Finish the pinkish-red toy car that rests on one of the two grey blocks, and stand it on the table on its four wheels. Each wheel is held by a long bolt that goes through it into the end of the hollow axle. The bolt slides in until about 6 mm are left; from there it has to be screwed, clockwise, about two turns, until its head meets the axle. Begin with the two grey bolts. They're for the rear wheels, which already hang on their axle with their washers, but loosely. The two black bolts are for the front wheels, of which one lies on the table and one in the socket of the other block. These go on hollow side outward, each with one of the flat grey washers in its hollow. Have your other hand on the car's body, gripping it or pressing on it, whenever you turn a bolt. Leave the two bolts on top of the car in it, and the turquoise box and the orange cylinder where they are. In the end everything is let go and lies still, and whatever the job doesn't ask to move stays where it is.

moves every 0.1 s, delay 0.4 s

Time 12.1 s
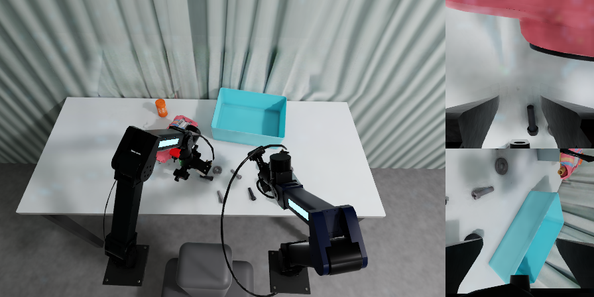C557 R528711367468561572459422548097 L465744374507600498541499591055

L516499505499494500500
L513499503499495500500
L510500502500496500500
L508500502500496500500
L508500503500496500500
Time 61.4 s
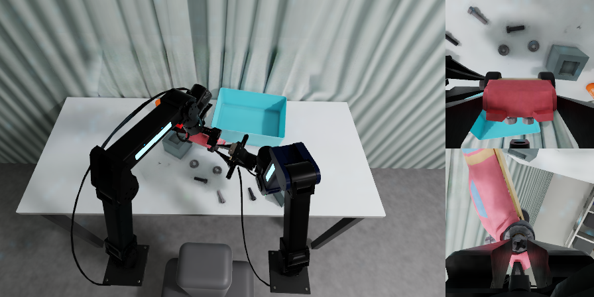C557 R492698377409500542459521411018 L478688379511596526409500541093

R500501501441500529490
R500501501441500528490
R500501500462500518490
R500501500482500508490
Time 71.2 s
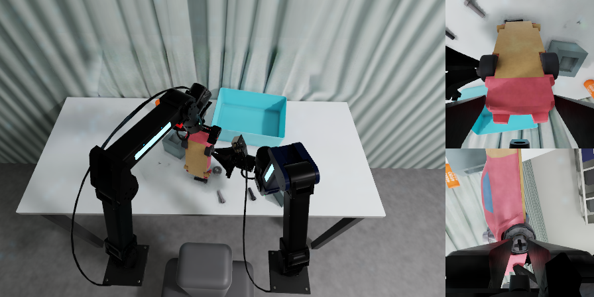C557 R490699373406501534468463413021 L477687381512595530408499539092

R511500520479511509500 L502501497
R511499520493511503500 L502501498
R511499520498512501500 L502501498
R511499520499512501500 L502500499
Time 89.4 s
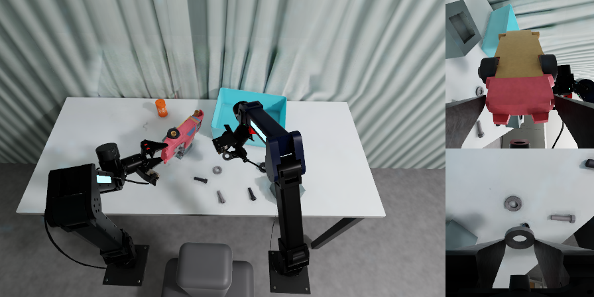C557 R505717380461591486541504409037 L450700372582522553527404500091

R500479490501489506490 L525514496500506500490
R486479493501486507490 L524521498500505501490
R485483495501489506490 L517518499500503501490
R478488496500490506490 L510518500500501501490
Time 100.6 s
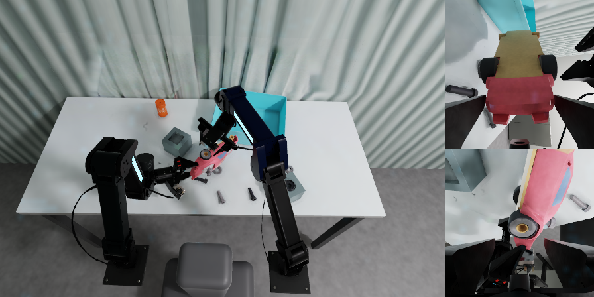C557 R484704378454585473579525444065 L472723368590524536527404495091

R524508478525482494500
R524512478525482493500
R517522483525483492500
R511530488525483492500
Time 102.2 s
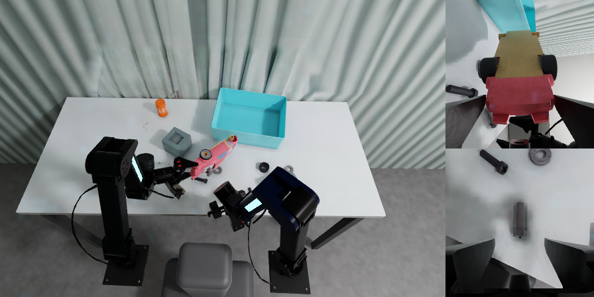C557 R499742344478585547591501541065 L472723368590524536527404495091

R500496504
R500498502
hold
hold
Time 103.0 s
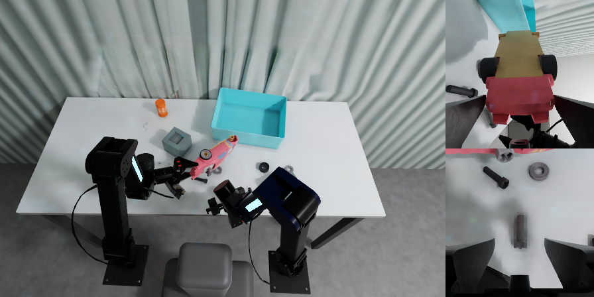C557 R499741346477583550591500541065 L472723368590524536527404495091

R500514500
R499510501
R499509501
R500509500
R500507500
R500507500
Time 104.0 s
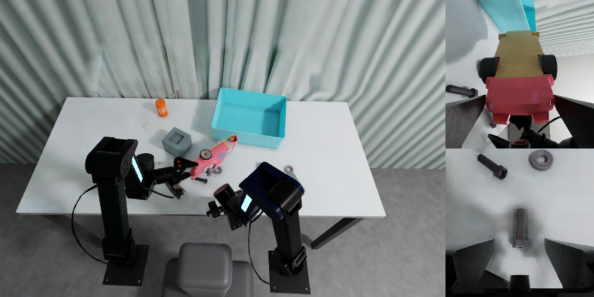C557 R499748346477583550591500541065 L472723368590524536527404495091

hold
hold
hold
R500501500500500500460
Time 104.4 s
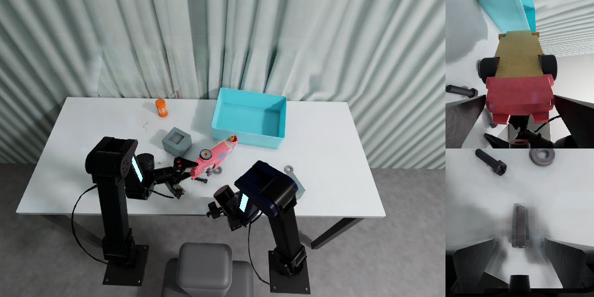C557 R499751346477583550591500541065 L472723368590524536527404495091

R500500500500500500460
R501500499499500500460
R501501499499500500467
R501501499499500500479
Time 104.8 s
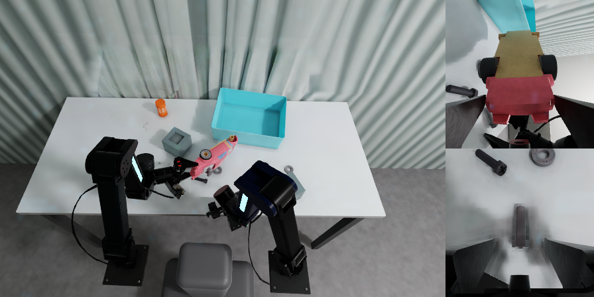C557 R499751346477583551591500541059 L472723368590524536527404495091

R500501499500500500480
R500500499500500500480
hold
R500485500497504504490
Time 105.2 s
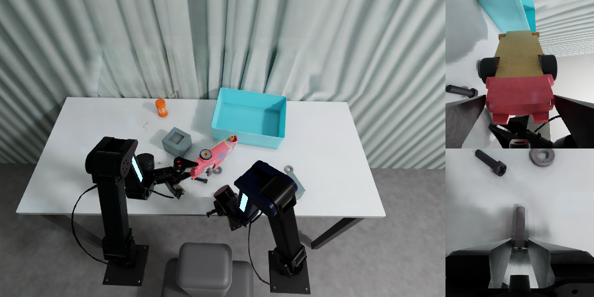C557 R499751346477583551591500541021 L472723368590524536527404495091

R499469502495507508490
R498461506490516518490
R498463506485523524490 L501500500
R499464507479530532490
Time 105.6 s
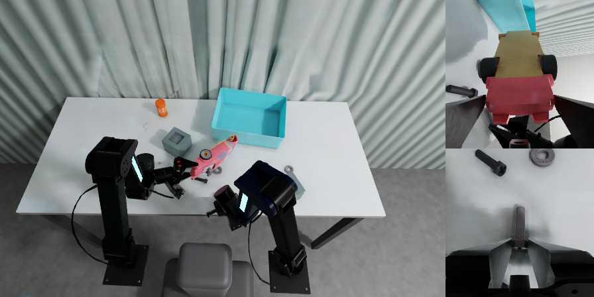C557 R499750346477583550592501540021 L472723368590524536527404495091

R498462508475534537490
R499458508472536540490
R499454507470536541490
R494452512468535542490
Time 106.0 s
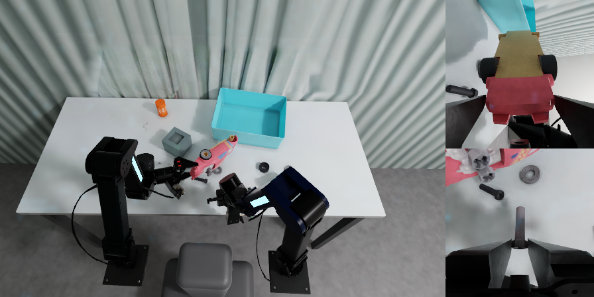C557 R499736349468583545595526518021 L472723368590524536527404495091

R490452516466534542490
R483454523464532541490
R479455529462530540490
R477457534459526539490
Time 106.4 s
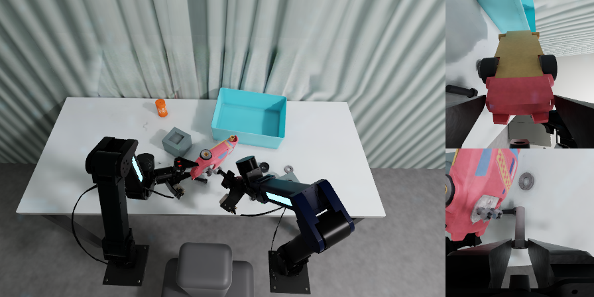C557 R500720353448577537568563464021 L473723368591523535527404495091

R478458536457524539490
R481466531460519534490
R483473528464515529490
R486488520475510521490
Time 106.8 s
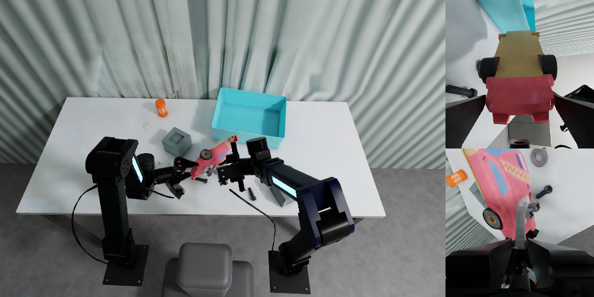C557 R494703365425559530507551414021 L473723368591523535527404495091

R488500515483506514490
R492501508493503508490
R495496505499501504490
R497492503502499502490
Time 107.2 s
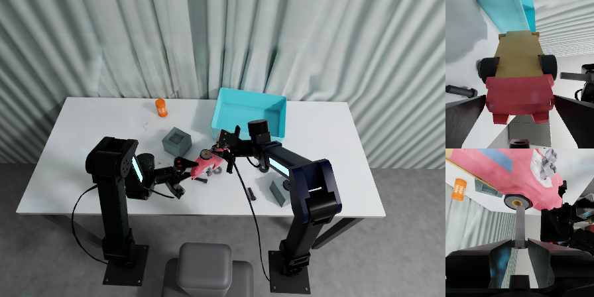C557 R489696374414545524478509403021 L473723368590523536527404495091

R498493503
R498494502
R498495502
R499496502
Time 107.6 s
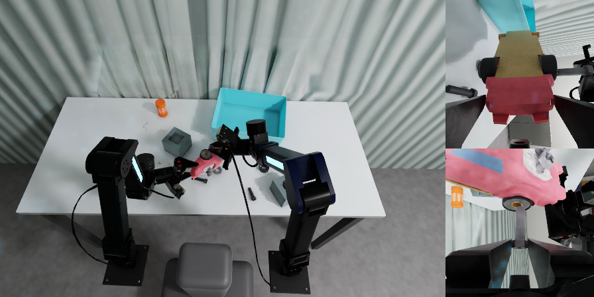C557 R487698377411540523473495404021 L473723368590523536527404495091

R499497502
R499498501
hold
hold
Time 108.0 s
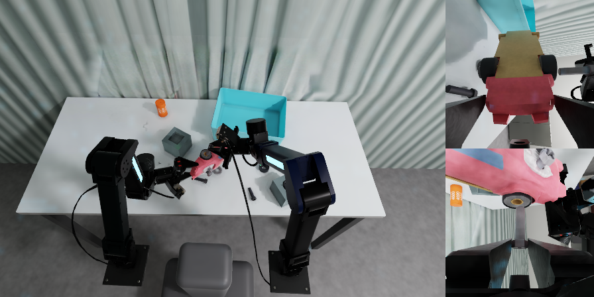C557 R487697377411540522474495404021 L473723368590523536527404495091

hold
R499502501502501500490
R498505501
R498508502
R499509502
R499509502
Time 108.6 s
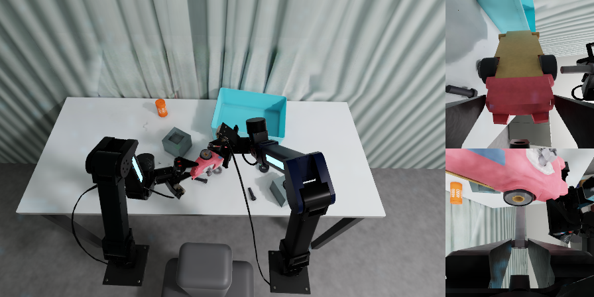C557 R486696377411539523474497403021 L473723368590523536527404495091

R499508501
R499509501
R499509501
R499507501
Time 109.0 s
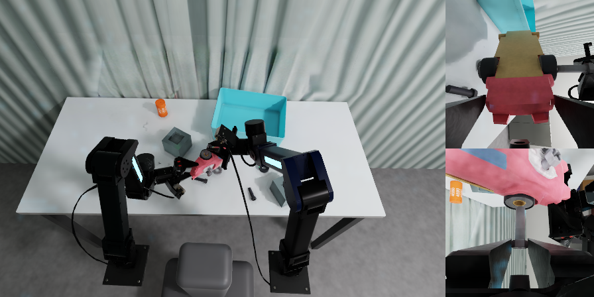C557 R485698377411538523474499403021 L473723368590523536527404495091

R500505500
R500504500 L501499498
R500504500 L501499498
R500504499 L501498498
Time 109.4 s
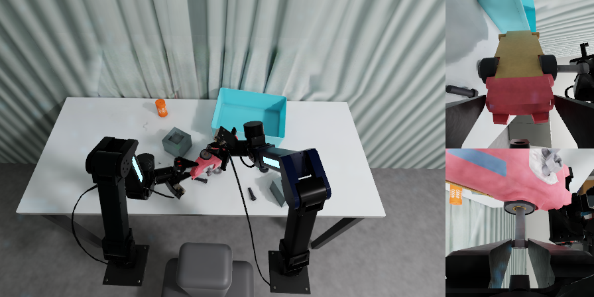C557 R485701378411538524474499403021 L472723368590524536527404495091

R501504500 L501498499
R501503500
hold
hold
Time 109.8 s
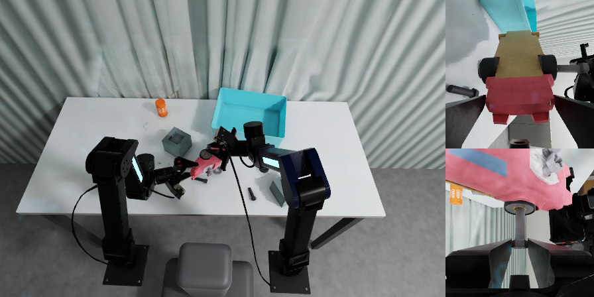C557 R485701378411538524474499403021 L472723368590524536527404496091

hold
R499503500
R498505500
R499505500
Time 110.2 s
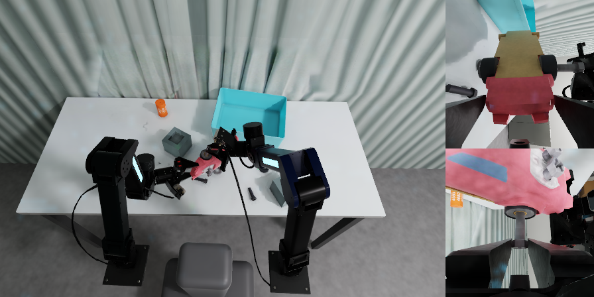C557 R485702378411539524473498404021 L473723368591523535527404495091

R499505500
R498506501
R498504501
hold
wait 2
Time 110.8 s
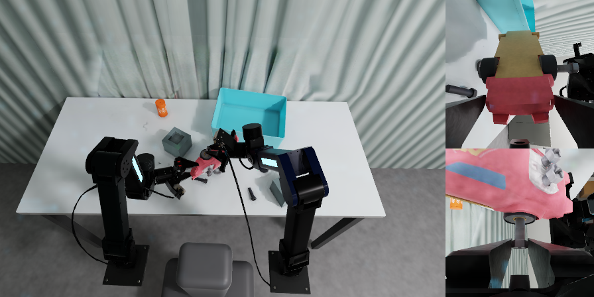C557 R484704378411539524473498404021 L473723368591523535527404495091

hold
R500499500501500500519
R500500500501500500519
R500500500501500500516
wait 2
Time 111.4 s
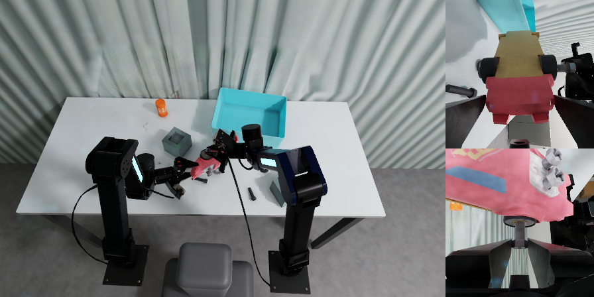C557 R484705378411539524473498404023 L473723368591523535527404495091

hold
hold
R500501500502496489500
R500502500503493479500
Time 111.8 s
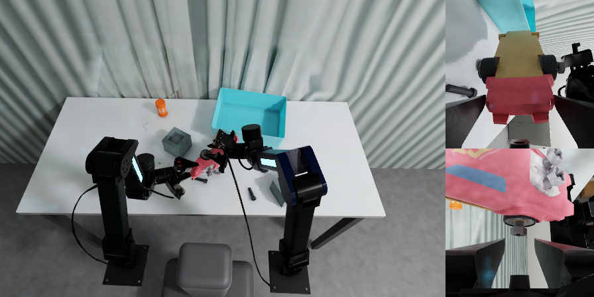C557 R484705378411539524473498404039 L473723368591524535527404495091

R501504498504490471500
R503509495503489469500
R504511493501488468500
R504512493500488468500
R504511493499486468500
R505511494498485469500
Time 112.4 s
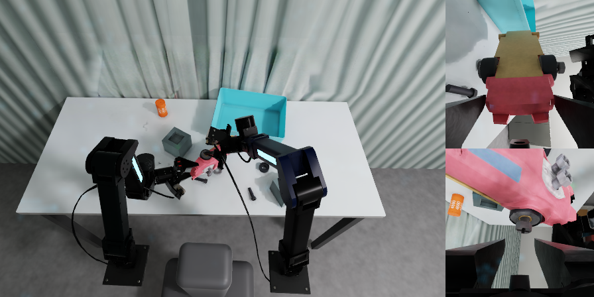C557 R483704379421558520482510402039 L473723368590524536527404495091

R506511493497485469500
R506510492497485469500
R506507492497490480500
R506505493497496490500
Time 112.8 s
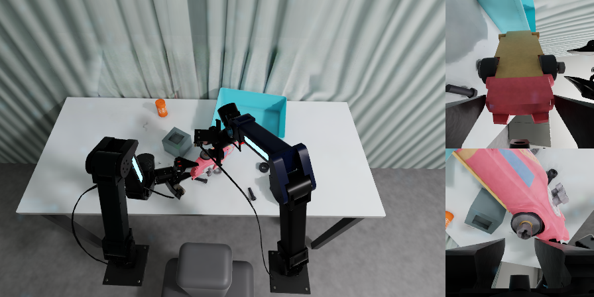C557 R482705379447584512504517402039 L473723368590524536527404495091

R505503496498500497500
R502502498
R501502498
hold
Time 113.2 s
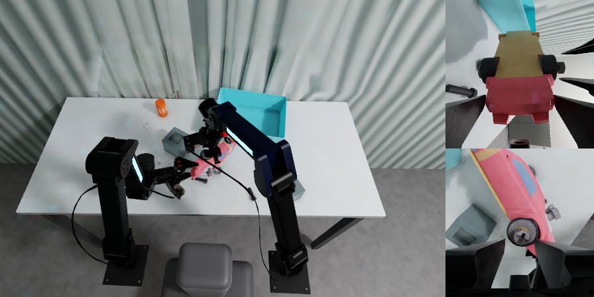C557 R483707378473596506524513404039 L473723368590524536527404495091

hold
R500501498498500500461
R500501499498500501461
R500501499498500501475
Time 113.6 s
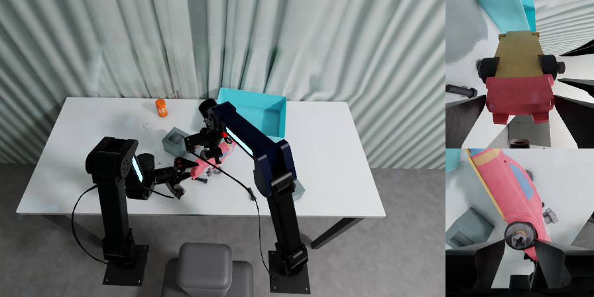C557 R484708378475597505524512404039 L473723368590524536527404495091

R500501499499499501482
R499502499493521501482
R499503499487543502482
R499503499483558503490
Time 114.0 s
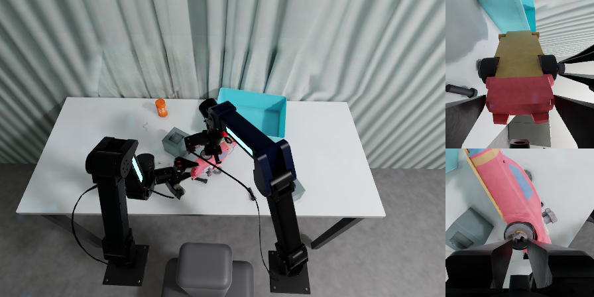C557 R484708378474597504524511403018 L473723368590524536527404495091

R499502499482562503490
R499502499481563503490
R500502499481563503490
R500502499482563503490
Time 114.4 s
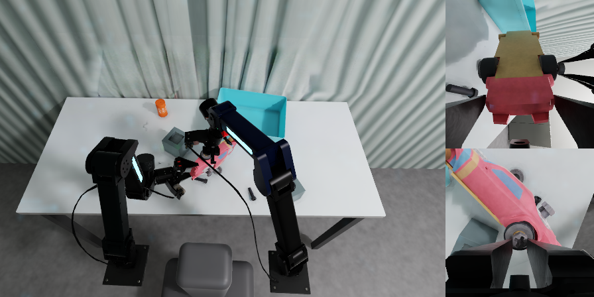C557 R484708378474597504493502400018 L472723368590524536527404496091

R499502499482563503490
R500502499482563502490
R500502499482562502490
R500502499482562502490
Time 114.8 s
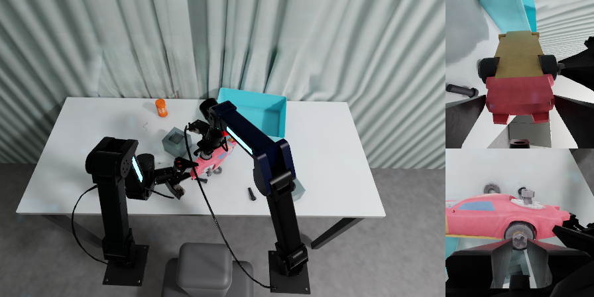C557 R484709378474597503426482435018 L472723368590524536527404496091

R499502498481563503490
R499502498481563503490
R500502498482563502490
R500502498482563502490
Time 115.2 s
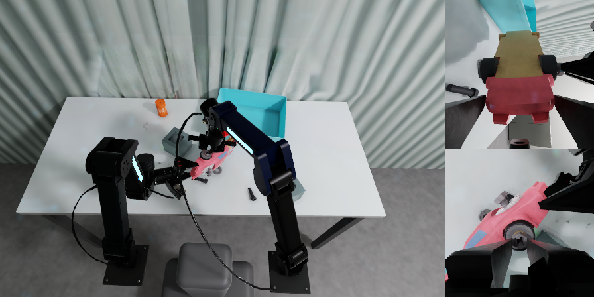C557 R484709377474596503404473508018 L472723368590524536527404496091

R500502499482563502490
R500502499482562502490
R500503499481562502490
R500503498481563502490
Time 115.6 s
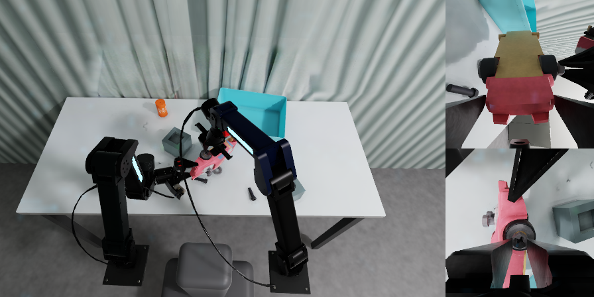C557 R484709377472596503440480577018 L472723368590524536527404496091

R500503498481563502490
R500503499482563501490
R500502499482563501490
R500502499488541501490
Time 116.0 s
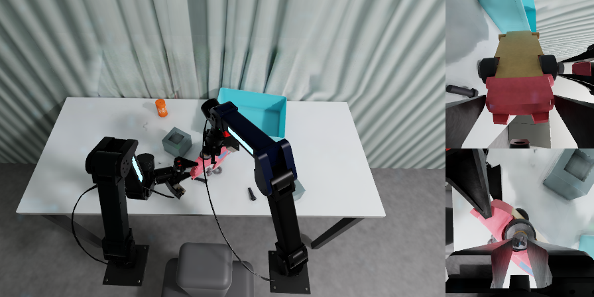C557 R484709377472596503511500599018 L472723368590524536527404496091

R501502499494519500490
R500503498498505499490
R500502498
R500502499
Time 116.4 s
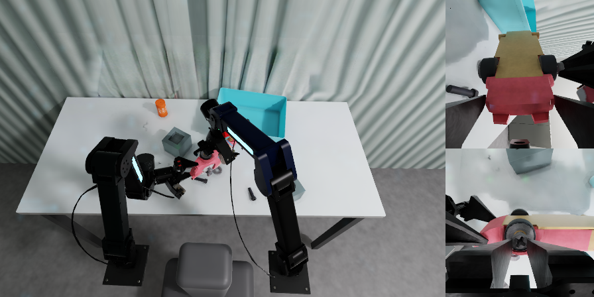C557 R483709377472596504578520560018 L472723368590524536527404496091

R501502499
R501502499
R500502499
R500502499
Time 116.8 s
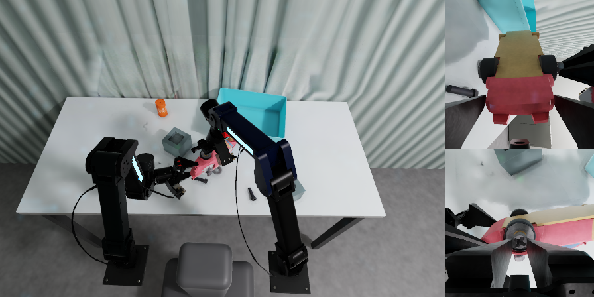C557 R483709377472596504580521556018 L472723368590524536527404496091

hold
hold
hold
R501501500500500500521
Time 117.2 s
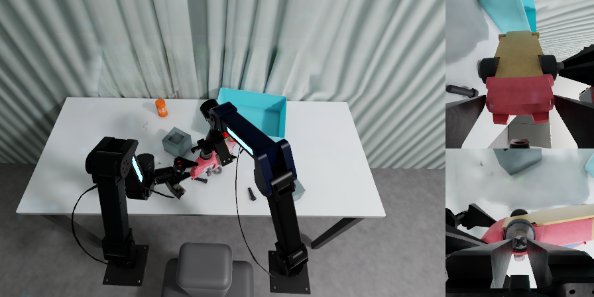C557 R483709377473596504580520556018 L472723368590524536527404496091

R501500500500500500521
R501499500500500500518
R500496501 L497502503
R500496501512457499500 L497502503
R500497500524414497500 L497502503
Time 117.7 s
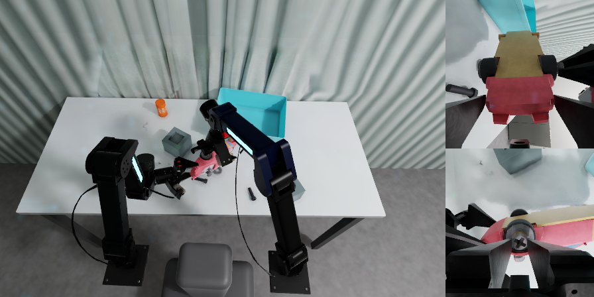C557 R483709376474596504581520556028 L473723368591523535527404495091

R501498500532387496500 L498503503
R503498501535381495500 L498503502
R503498503536379495500 L498503502
R503497504536378495500 L498503502
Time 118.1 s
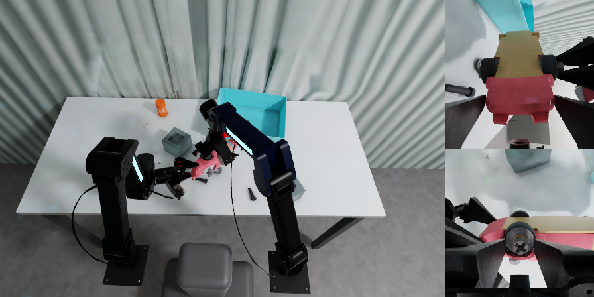C557 R483709376473596503561515578037 L473722367591523534526404494091

R503497504537378495500 L499503501
R503496504537378496500 L499502500
R501495504537378496500
R499494504536377497500
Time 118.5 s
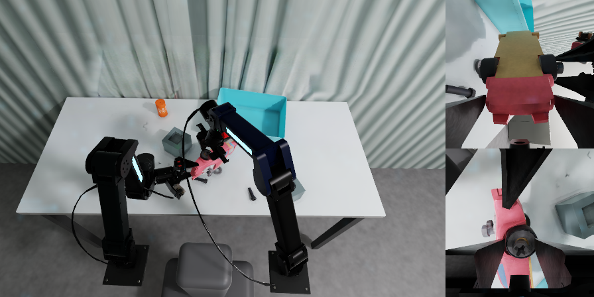C557 R483710375473596500419477553039 L473722368591523535526404494091

R498494503536377497500
R497494502535376497500
R498494502535377497500
R498493504535377497500
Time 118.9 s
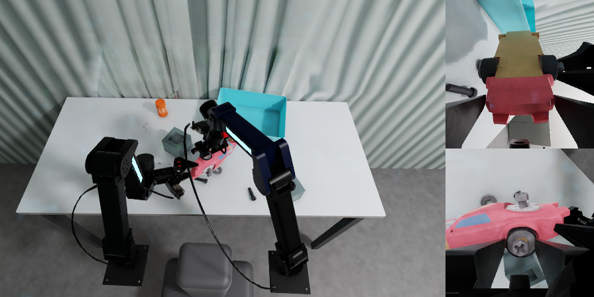C557 R485711377476597502431484430039 L472723368591523535527404495091

R499493503535378497500
R499493503535378498500
R499493503524420499500
R499493501511463501500
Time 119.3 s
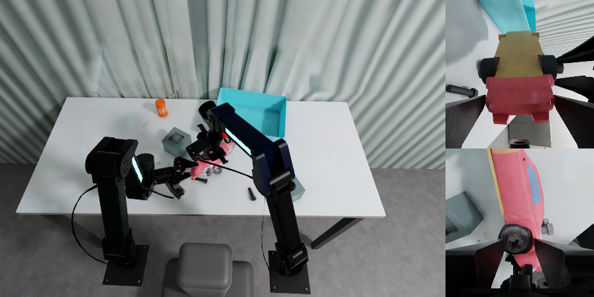C557 R483711376476597502567518428039 L472723368590524536527404495091

R499493499503490501500
R499494499501497501500
R499494499
R499494499
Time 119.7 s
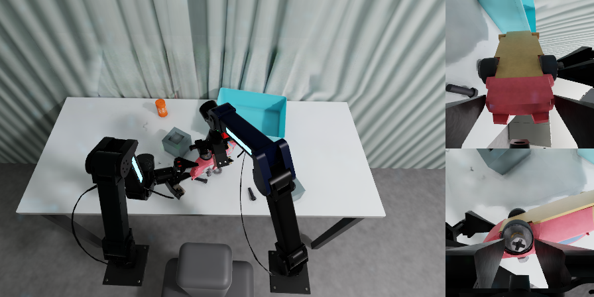C557 R483710377474597503588522543039 L472723368590524536527404495091

R499495499
R499496500
R501498502
R501499501
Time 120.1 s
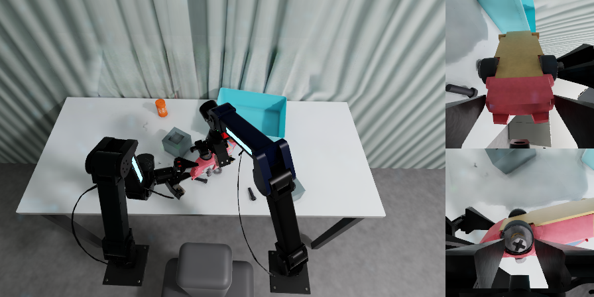C557 R483710377474597503585521548039 L472723368590524536527404495091

hold
hold
R502501501
hold
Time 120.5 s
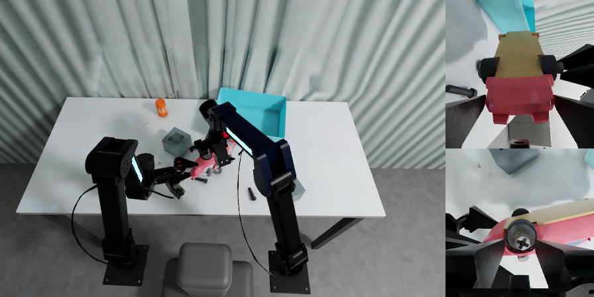C557 R482709376473596503584522549039 L472723368590523536527404495091

hold
hold
hold
hold
